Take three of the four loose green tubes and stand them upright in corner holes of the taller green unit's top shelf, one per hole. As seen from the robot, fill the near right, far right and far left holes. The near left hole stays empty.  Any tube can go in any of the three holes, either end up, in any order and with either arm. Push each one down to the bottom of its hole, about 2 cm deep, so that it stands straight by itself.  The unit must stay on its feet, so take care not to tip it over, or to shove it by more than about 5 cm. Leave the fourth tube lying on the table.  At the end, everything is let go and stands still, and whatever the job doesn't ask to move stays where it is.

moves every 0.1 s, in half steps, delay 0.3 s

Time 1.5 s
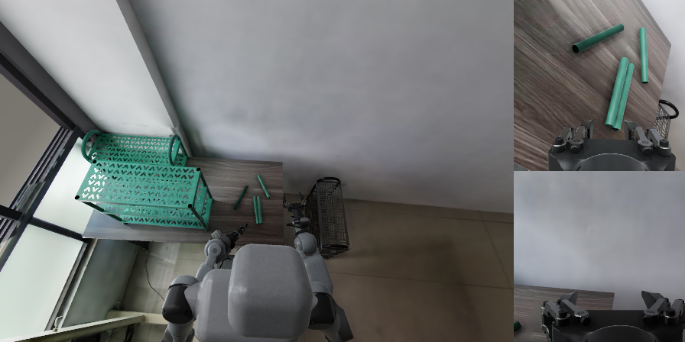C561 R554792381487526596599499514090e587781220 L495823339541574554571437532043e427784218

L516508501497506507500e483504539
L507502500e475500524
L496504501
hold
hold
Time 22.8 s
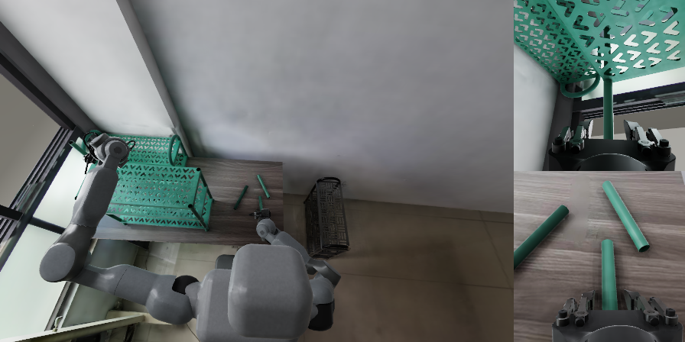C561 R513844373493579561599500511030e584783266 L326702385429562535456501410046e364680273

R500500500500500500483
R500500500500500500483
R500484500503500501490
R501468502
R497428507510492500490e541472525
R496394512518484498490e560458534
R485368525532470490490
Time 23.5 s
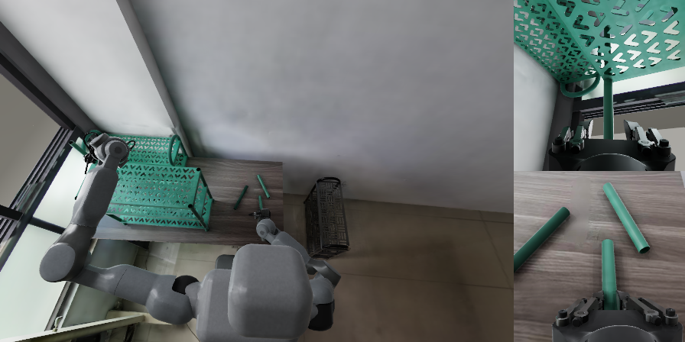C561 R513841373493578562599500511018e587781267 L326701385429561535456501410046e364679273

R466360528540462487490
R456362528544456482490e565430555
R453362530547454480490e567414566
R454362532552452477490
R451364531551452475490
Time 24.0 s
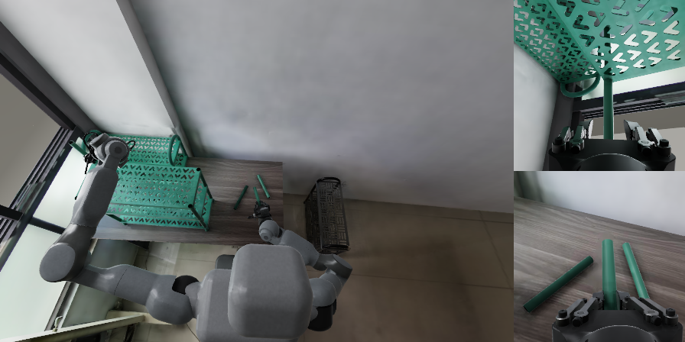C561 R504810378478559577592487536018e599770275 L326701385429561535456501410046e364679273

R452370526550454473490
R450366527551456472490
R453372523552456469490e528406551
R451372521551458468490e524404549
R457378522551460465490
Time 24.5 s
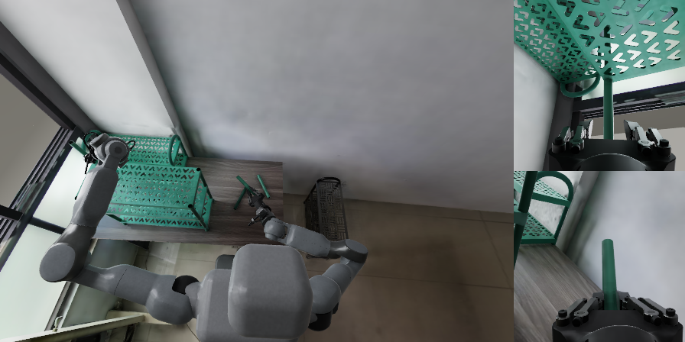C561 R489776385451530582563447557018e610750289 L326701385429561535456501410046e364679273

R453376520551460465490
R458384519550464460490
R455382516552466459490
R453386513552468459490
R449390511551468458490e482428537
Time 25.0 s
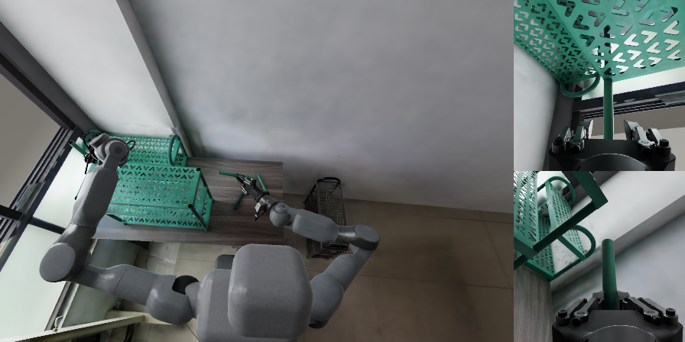C561 R475746387428515567519411540018e613728300 L326701385429561535456501410046e364679273

R450398508550470456490e474428537
R450392508550472456490
R446398503550474453490
R444408500549476452490
R441420495548476450490
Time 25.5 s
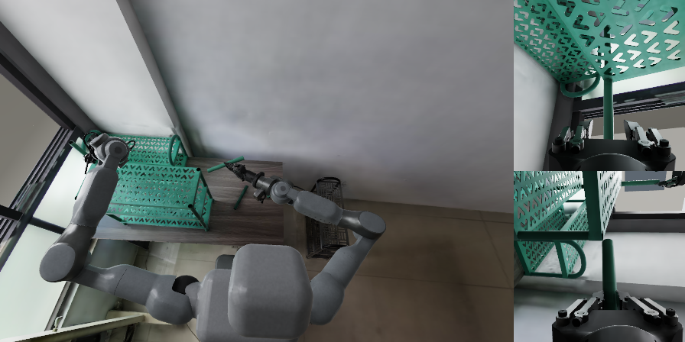C561 R462723388416521551473404497018e608708309 L326701385429561535456501410046e364679273

R441424495548478450490
R439434493547480448490e429412524
R440440490549480447490e422412520
R434448485546480447490
R435462484545482445490
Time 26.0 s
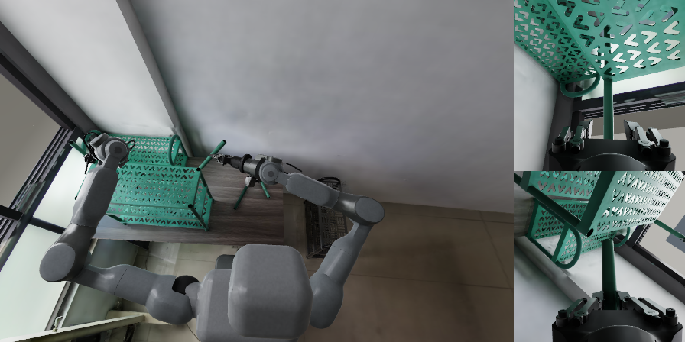C561 R450707388422541547439437452018e594684316 L326701385429561535456501410046e364679273

R439500481536482446490
R443526481528482449490
R458534488517488464490
R470530489510492479490
R488518496505496489490
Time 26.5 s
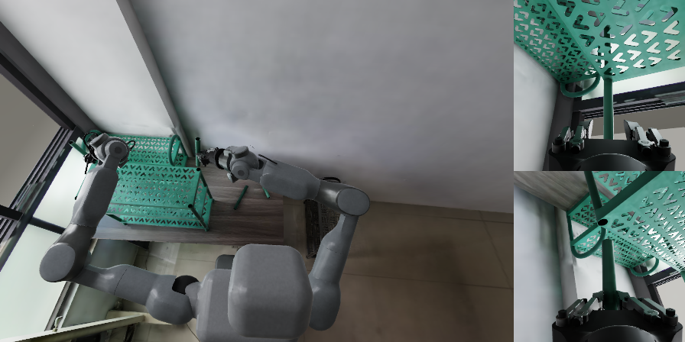C561 R436704385438559552432492427018e575665318 L326701385429561535456501410046e364679273

R493506497e490484492
Re497486492
hold
hold
hold
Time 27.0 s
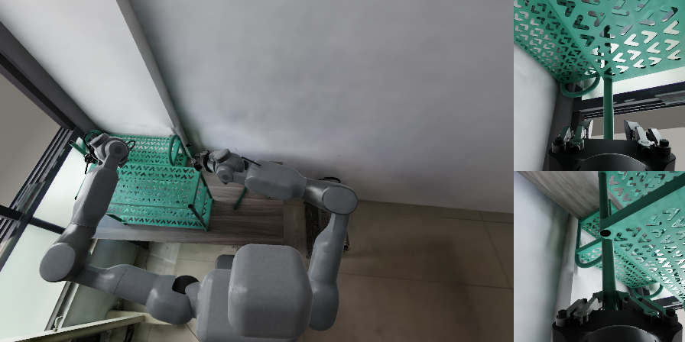C561 R433707384442563552434502425018e566660318 L326701385429561535456501410046e364679273

R498504501
R498512501
R501514502
R500518500e498490494
R500516500e497486492
R503514501
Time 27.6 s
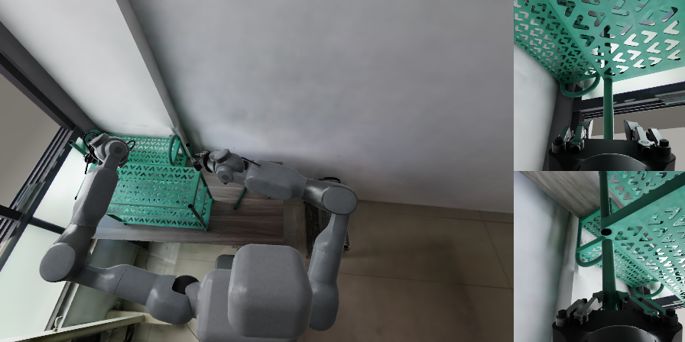C561 R433708384442562552434501425018e566660318 L326701385429561535456501410046e364679273

R500514500
R499516498
R499518496
R501514497
R502510499e498490494
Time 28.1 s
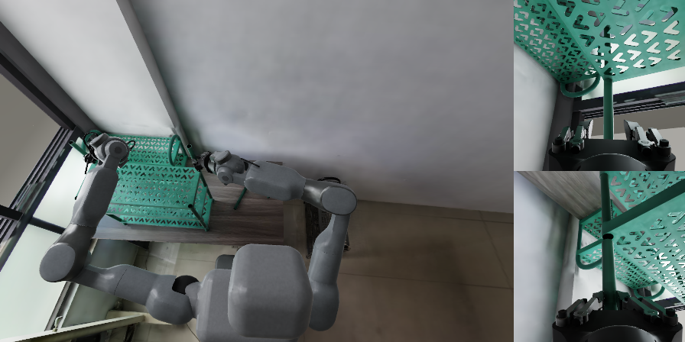C561 R433711385442562553434501425018e566659317 L326701385429561535456501410046e364679273

R500510500e498490494
R499508498
R496506498
R496506501
R494506502
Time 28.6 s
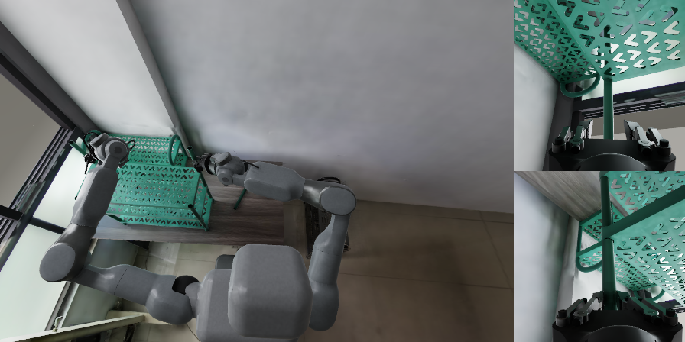C561 R433714385442562552434501425018e565658317 L326701385429561535456501410046e364679273

R495506503
R498512501
R501516502
R502516499
R503522498
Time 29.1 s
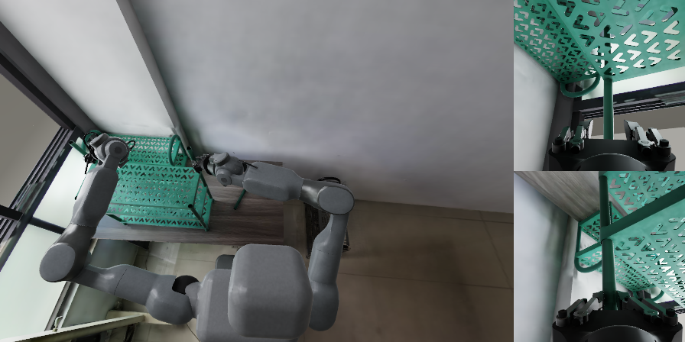C561 R432714385442562553434501425018e564659317 L326701385429561535456501410046e364679273

R505526497
R507528495
R500500500500500500490
hold
hold
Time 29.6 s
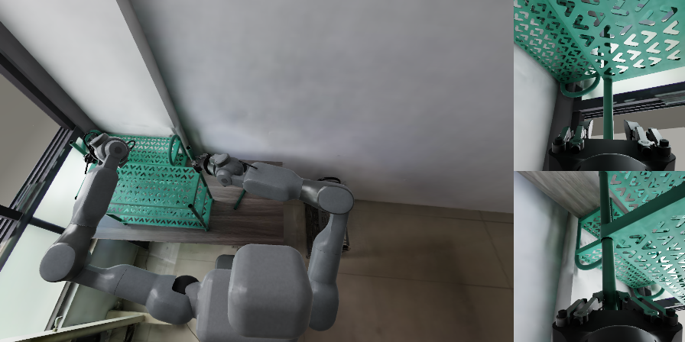C561 R431714386441560553434501425018e564659318 L326701385429561535456501410046e364679273

R502504499
R502504499
R502500499
R502494499
R505494497499500498490
R508494494498500497490
R508494497
R502494499
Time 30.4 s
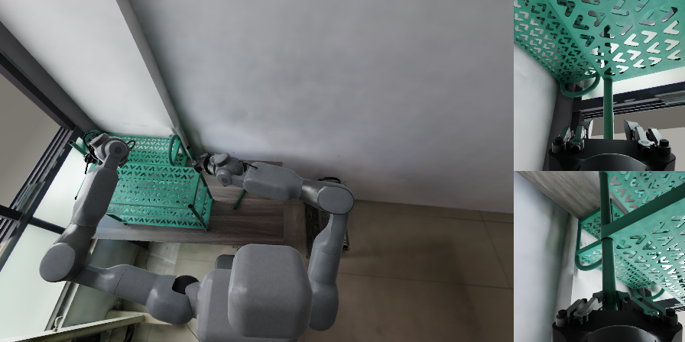C561 R432714385441562553434501425018e564659317 L326701385429561535456501410046e364679273

R500494500
R501498502
R501500502
R500502500
R499504503
R499504503
R498506504
R498506504
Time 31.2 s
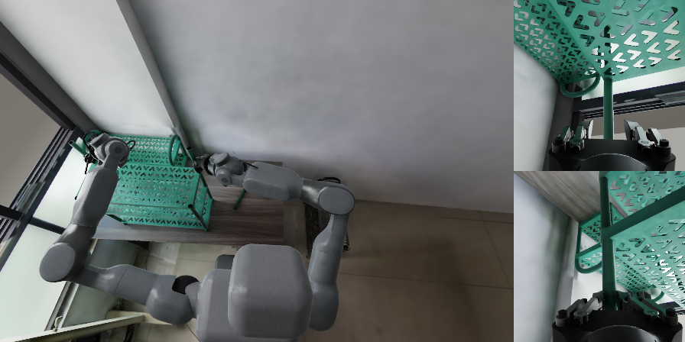C561 R432714385442563552434502425018e564658317 L326701385429561535456501410046e364679273

R497508502
R498514501
R500518500
R500514500
R500512500
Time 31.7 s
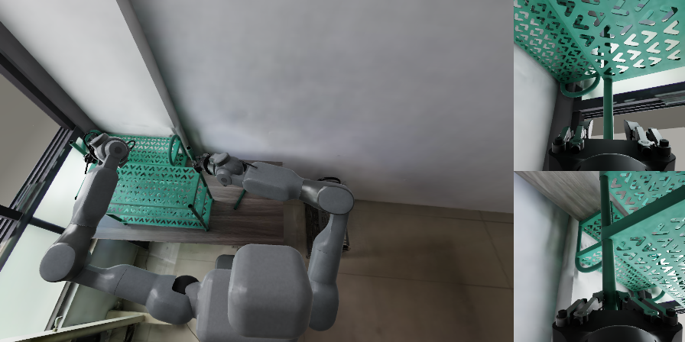C561 R432715385442562553434501425018e564659317 L326701385429561535456501410046e364679273

R500514500
R502514499
R502514499
R500514500
R500514500
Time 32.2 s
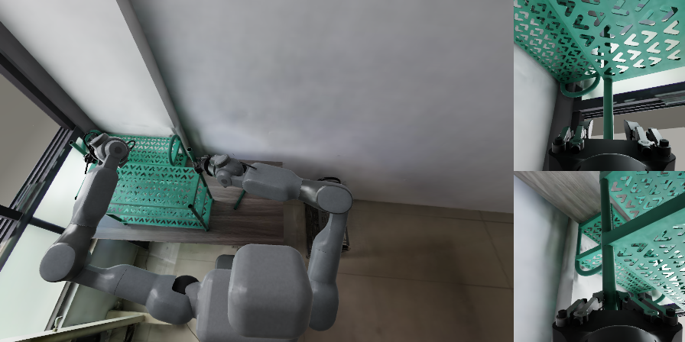C561 R432718385442562552434502425018e564660318 L326701385429561535456501410046e364679273

R502518499
R502522499
R503526498
R500500500500500500490
R500500500
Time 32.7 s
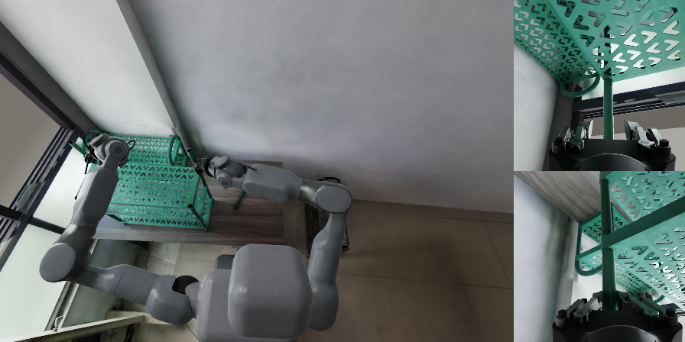C561 R431719386441561553434502425018e564661319 L326701385429561535456501410046e364679273

hold
hold
hold
R503498498500500500525
R505494494500500500525
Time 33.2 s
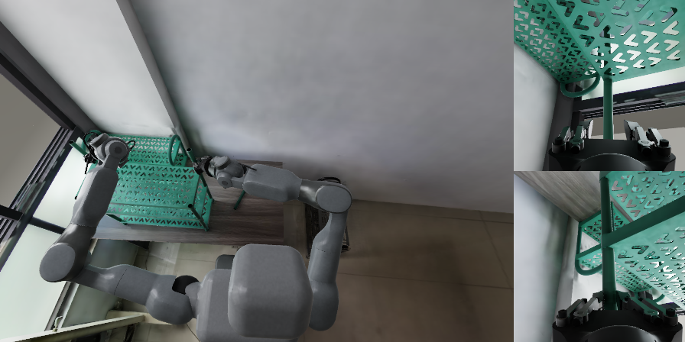C561 R431719386441561553434502425018e565661318 L326701385429561535456501410046e364679273

R513484487502500499521
R519472485503500501505
R531456471
R543444461501500504500
R573456457484512519500
R601476457467522530500
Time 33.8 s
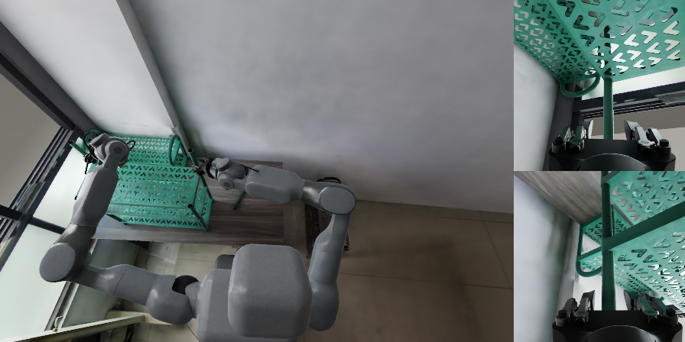C561 R436717382442562553434502425042e571660316 L326701385429561535456501410046e364679273

R602510479458528538500
R590536497455532541500
R581564505451536538500
R576572511450538537500e580592489
R571582512452538536500e570596488
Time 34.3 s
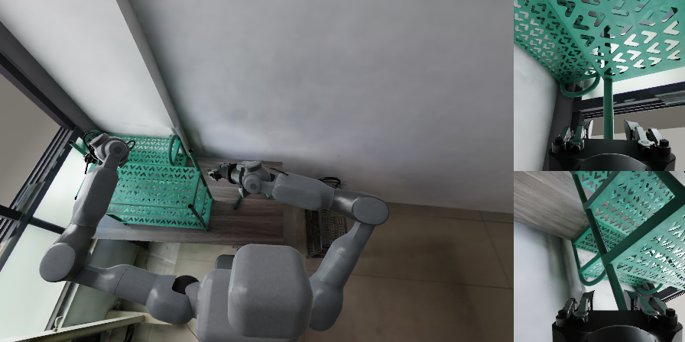C561 R455717373436561546425465443042e592666310 L326701385429561535456501410046e364679273

R565578514453540537500
R562580513452540536500
R563582515452542533500
R563588515454544532500
R563594515454546529500
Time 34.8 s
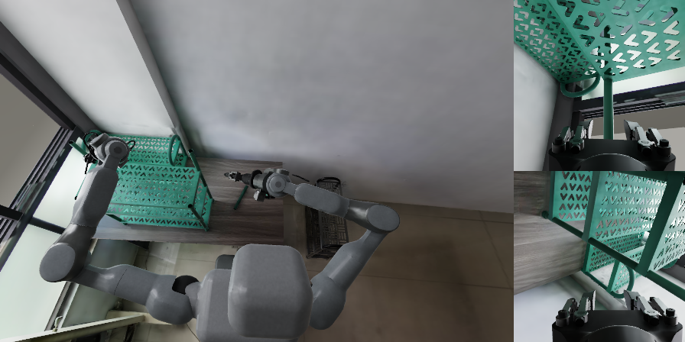C561 R472736376432559542433426495042e609686306 L326701385429561535456501410046e364679273

R565598514453546527500e534578472
R564598512456548528500e530578470
R562594513456550528500
R563596510457550525500
R566596515460552523500
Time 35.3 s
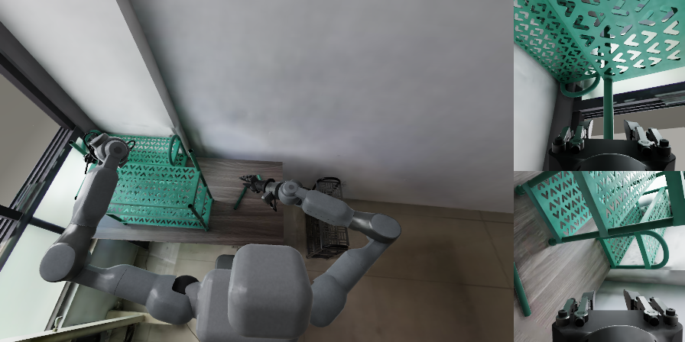C561 R487759380434559546464421550042e617703300 L326701385429561535456501410046e364679273

R571600515459554521500
R571604512459554518500
R572604513461556517500
R574606509460556516500
R576606508460556513500
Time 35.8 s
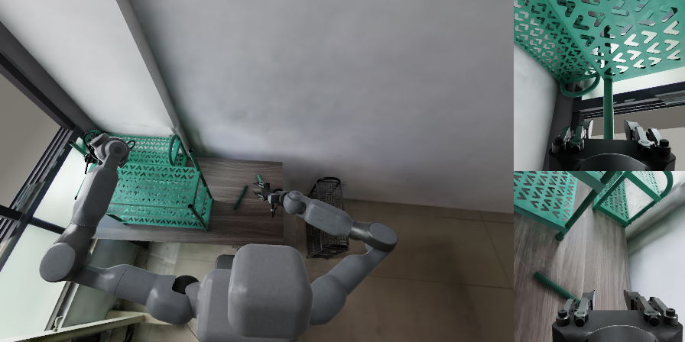C561 R503785383444565551512445583042e621717295 L326701385429561535456501410046e364679273

R578606507461558510500
R574608505461558507500
R563594503467550505500
R553580503472544505500e484510516
R540554502481530501500
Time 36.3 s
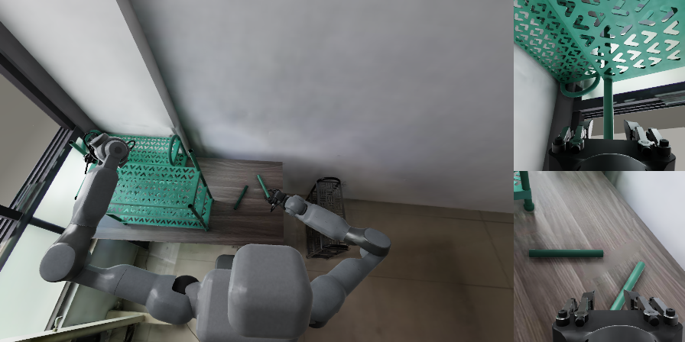C561 R523813385464579549561480577042e620728292 L326701385429561535456501410046e364679273

R527532504490518500500
R511512502496508501500
R507502503e498486508
R503494505e500484510
R505496504
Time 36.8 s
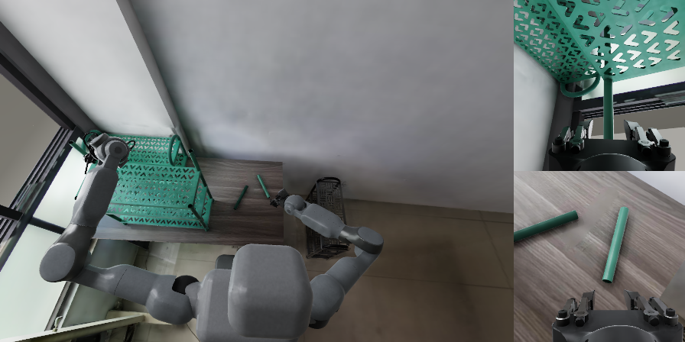C561 R531827384473586544578493562042e617732294 L326701385429561535456501410046e364679273

R504498502
R504498502
R502498503
hold
R493504515501504502500
R485512527501508504500
R463520562503518512500
R450524593507526514500e439522556
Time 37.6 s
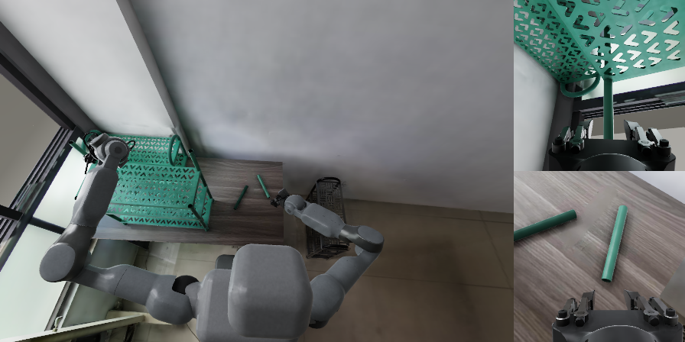C561 R532826386474586545579493561042e615732297 L326701385429561535456501410046e364679273

R438538604507528514500e417528567
R436550605508526512500
R449558574504516509500
R462562540501504504500
R484546526
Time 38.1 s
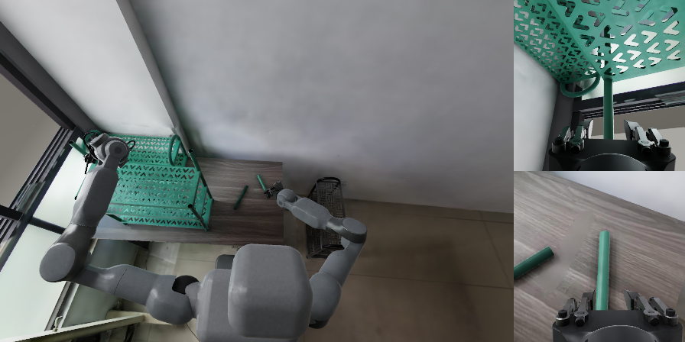C561 R522834408476580556591499541042e603738306 L326701385429561535456501410046e364679273

R490536514
R493520505
R496508498
R496502498
R498502497
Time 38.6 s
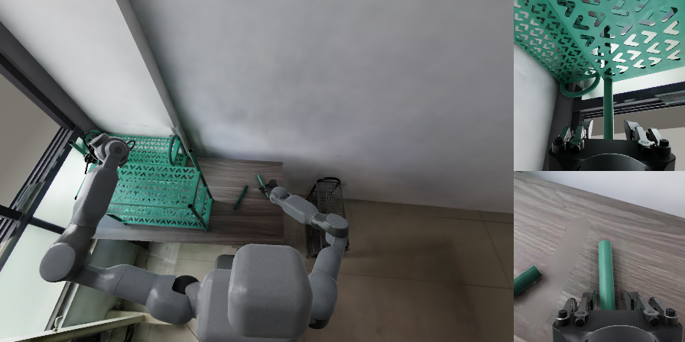C561 R517844415475579556592501539042e592744311 L326701385429561535456501410046e364679273

R498502497
R498502497
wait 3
R500502500500500500460
R500502500500500500460
R500502500500500500471
R500500500500500500483
R500500500500500500483
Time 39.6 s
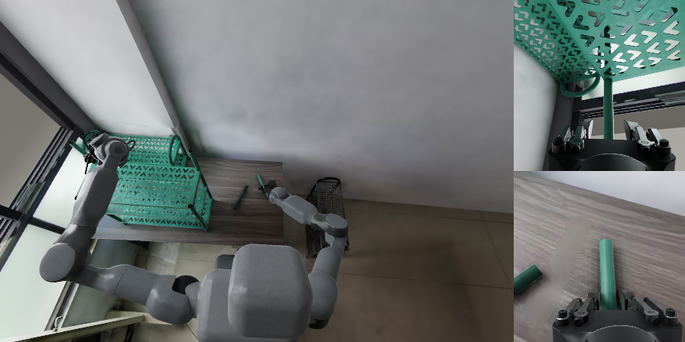C561 R517844415475579556592501540018e592744311 L326701385429561535456501410046e364679273

R500500500500500500484
R501486502
R503470501501498502490
R498426501507490503490
R498392501511484502490
R479366495520470498490
R464356486529458497490
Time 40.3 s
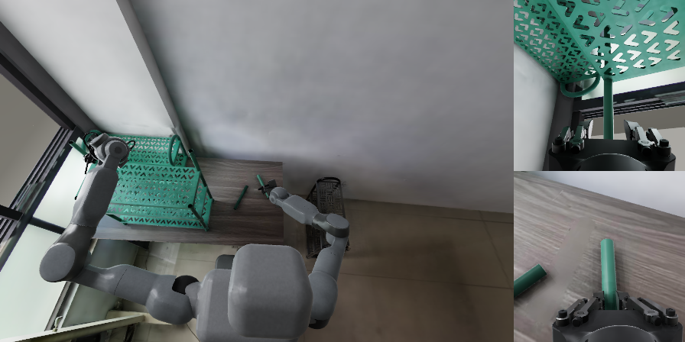C561 R516839413473578556590501543017e595741310 L326701385429561535456501410046e364679273

R454360471533452495490
R454364468535452491490
R448366463536450490490
R443366459538448488490
R443370456540448487490
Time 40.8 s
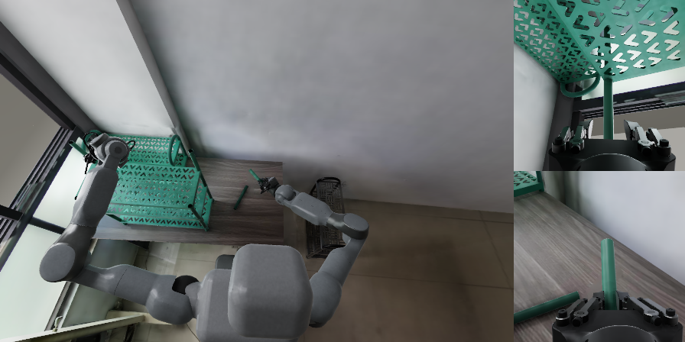C561 R505805408453565560568483572017e607727307 L326701385429561535456501410046e364679273

R441370456541448486490
R441372453544448482490
R440372451545450481490
R440374449547450480490e507456495
R439376447547450477490e502458499
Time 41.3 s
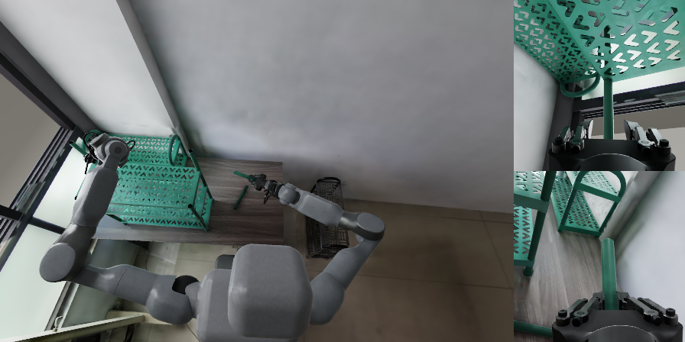C561 R488774395432552552523448582017e613712305 L326701385429561535456501410046e364679273

R438372448549452479490
R435370448551452479490
R434378443555454477490
R434382443553456475490
R434388439553456475490
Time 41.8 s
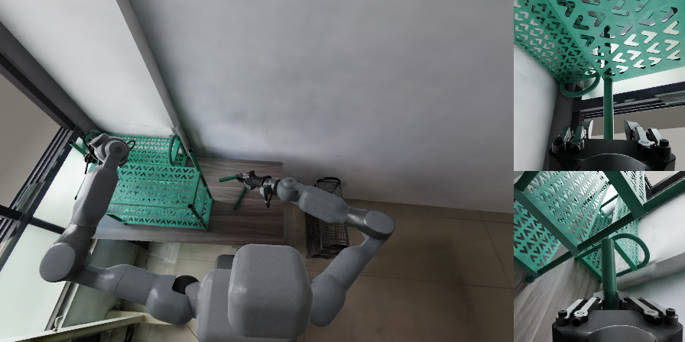C561 R473746381422548539476418553017e612698305 L326701385429561535456501410046e364679273

R433388442557458473490e467446515
R434396439557460473490e461446517
R429398435556458476490
R429410435557460473490
R430412437558464472490
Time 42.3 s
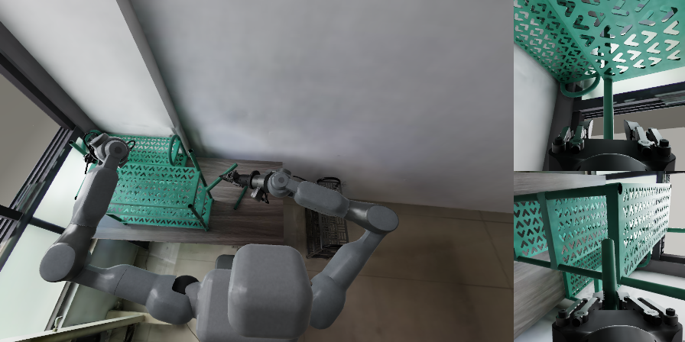C561 R458721366420551533445417495017e605682308 L326701385429561535456501410046e364679273

R430420437560464471490
R430428437560464471490e436434505
R431448436557464470490e433442505
R430460434556464471490
R440494444550466470490
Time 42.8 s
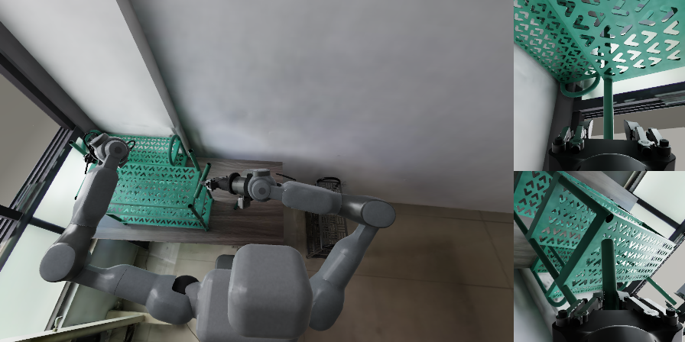C561 R442704351425556534437452439017e592666310 L326701385429561535456501410046e364679273

R448522449543468471490
R466532465526478477490
R480532478514486485490
R493516493507494493490
R497506495
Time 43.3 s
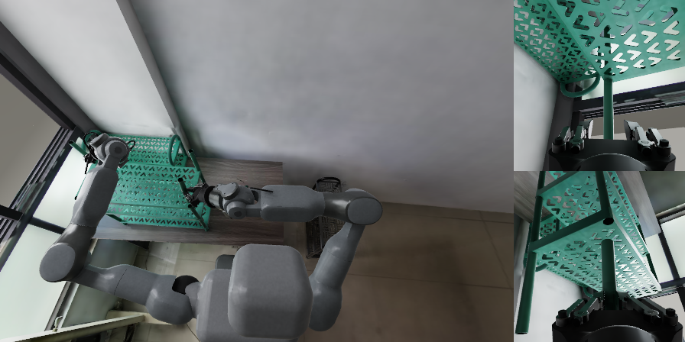C561 R430705339429560537452497412017e578655311 L326701385429561535456501410046e364679273

hold
hold
hold
hold
hold
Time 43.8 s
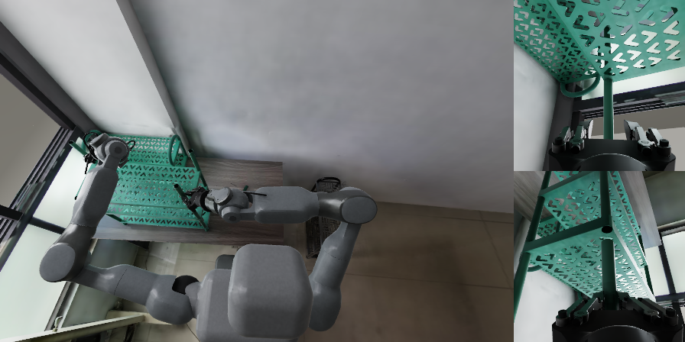C561 R429707338430562537454501411018e574654311 L326701385429561535456501410046e364679273

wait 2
R502504499
R502510499
R502510499
R503512501
R504514499
R504512499e503492493
R503510501e502490492
R503510501
R503510498
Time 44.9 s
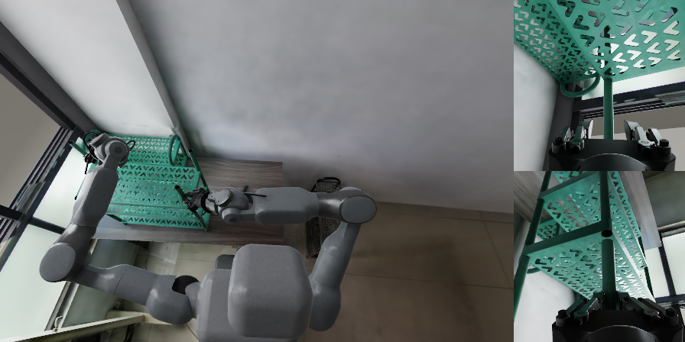C561 R429710338430562537454501411018e575654311 L326701385429561535456501410046e364679273

R502512499
R500514500
R502514499
R502510499
R500508500
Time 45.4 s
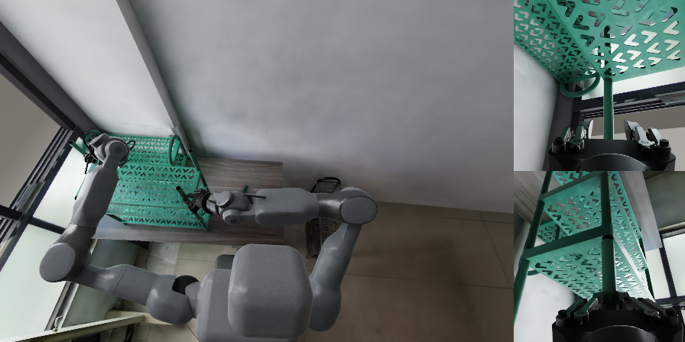C561 R429712338430561537454501411018e575654311 L326701385429561535456501410046e364679273

R500508500
R500508500
R497508499
R494508499
R493506500
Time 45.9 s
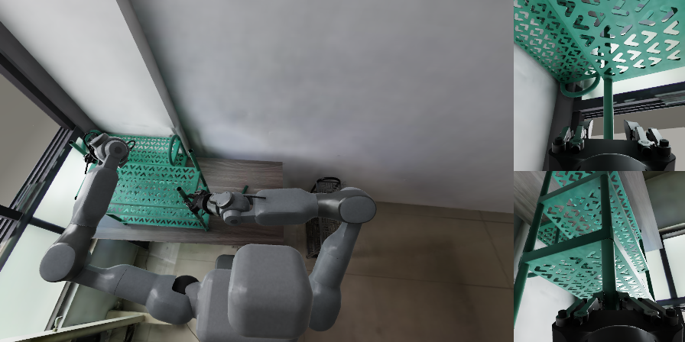C561 R429714338430562537454501411018e574654312 L326701385429561535456501410046e364679273

R494506502
R497510502
R501514502
R502512499
R502514499
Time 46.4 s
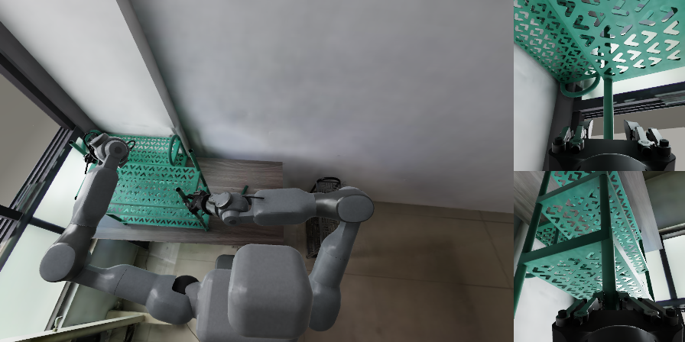C561 R428715338430562537454501411018e573655312 L326701385429561535456501410046e364679273

R500516500
R502514499
R502514499
R500516500
R500516500
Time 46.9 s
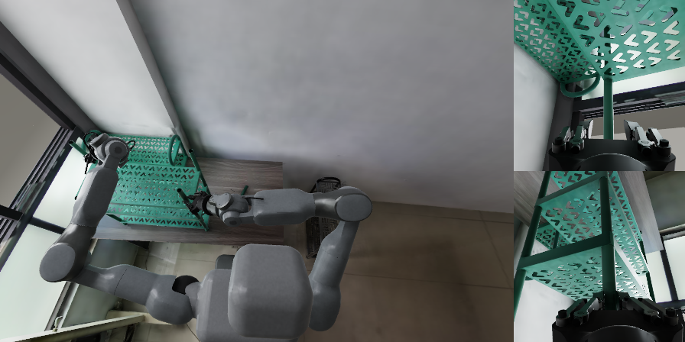C561 R428718339430562537454501411018e573656313 L326701385429561535456501410046e364679273

R502516499
R502520499
R503522498e500520514
R500500500500500500490
R500500500
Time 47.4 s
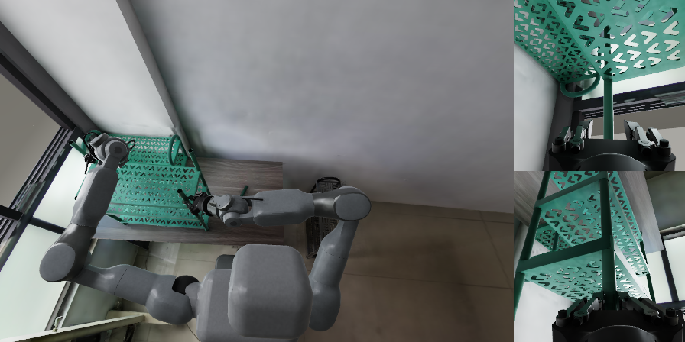C561 R428720339430560537454501411018e573657314 L326701385429561535456501410046e364679273

hold
hold
hold
hold
R503500498500500500530
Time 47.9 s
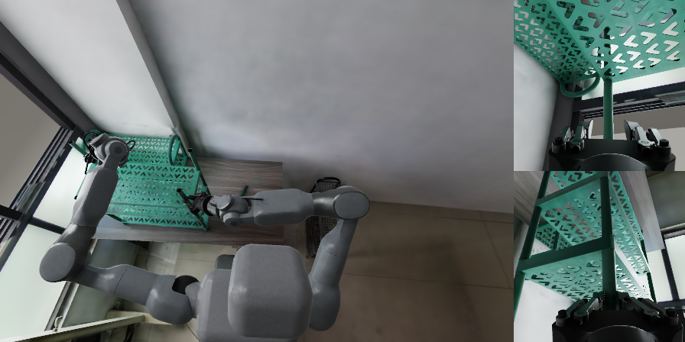C561 R428720339430560538454501411017e574659315 L326701385429561535456501410046e364679273

R505498497500500500530
R512490492501500502524
R518480490501500502507
R529464482
R540454477
R551444475
R557438473
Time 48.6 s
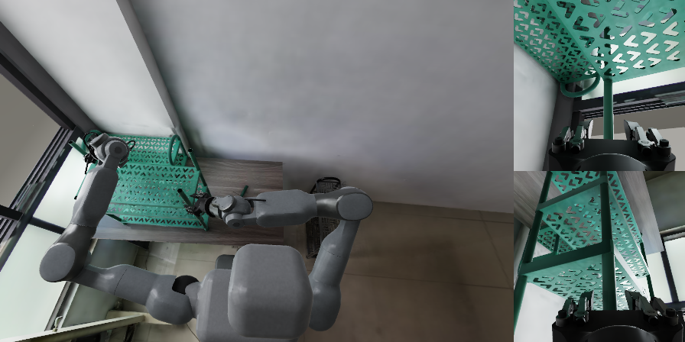C561 R432718337430561537454501411046e578658313 L326701385429561535456501410046e364679273

R553440475
R547444477
R535458483
R522468490
R511482495
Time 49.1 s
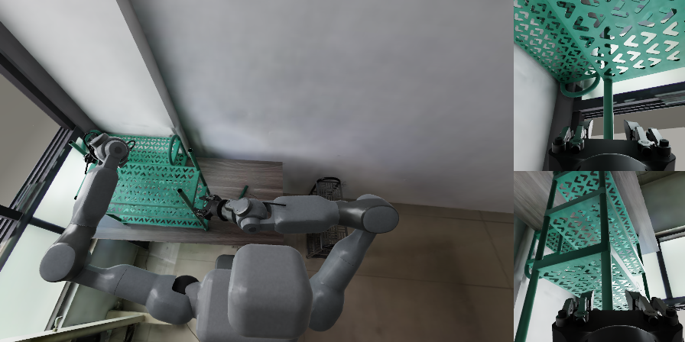C561 R445707330430561537454501411046e590655305 L326701385429561535456501410046e364679273

R503488498
R499492498
R498492497
R498492497
R499494498
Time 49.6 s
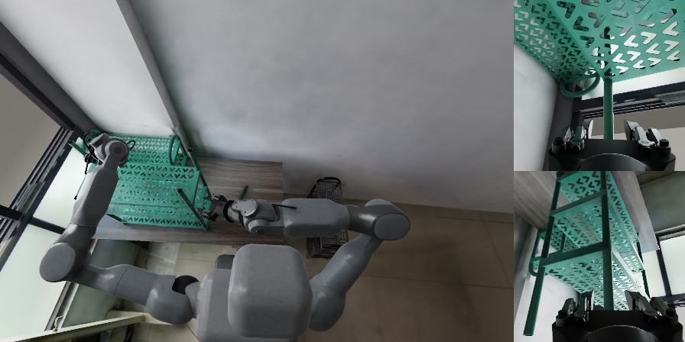C561 R448704329430561538453501411046e594655301 L326701385429561535456501410046e364679273

hold
hold
hold
hold
hold
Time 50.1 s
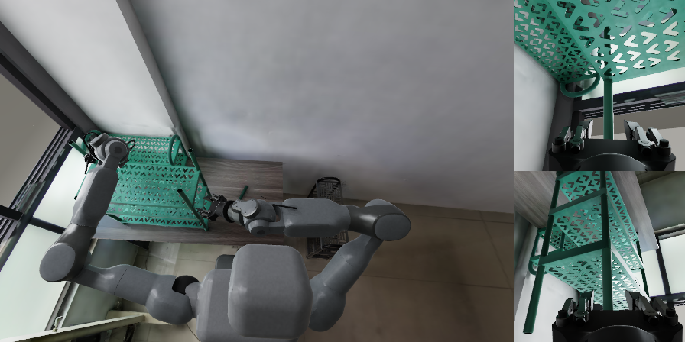C561 R448703329430560538454501411046e594655301 L326701385429561535456501410046e364679273

hold
hold
hold
hold
hold
